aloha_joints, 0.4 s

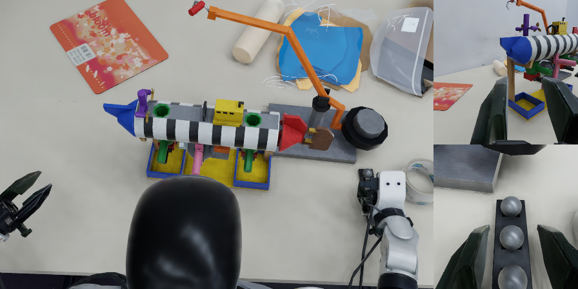R joints -5 -44 -13 12 38 21 19, 314 -335 19, 87 3 -49, 3 -100 0, 39. L joints 8 47 40 7 -61 0 -78, 224 275 190, 69 -69 21, -70 -71 0, 28. Camera -101 -28 893, 50 1 -87, 3 -100 0
[0.147, 0.822, 0.693, 0.117, -1.060, 0.002, -1.353, 0.34, -0.096, -0.764, -0.233, 0.202, 0.671, 0.364, 0.328, 0.48]

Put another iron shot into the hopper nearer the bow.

[0.147, 0.822, 0.693, 0.117, -1.060, 0.002, -1.353, 0.34, -0.097, -0.768, -0.235, 0.203, 0.674, 0.373, 0.333, 0.32]
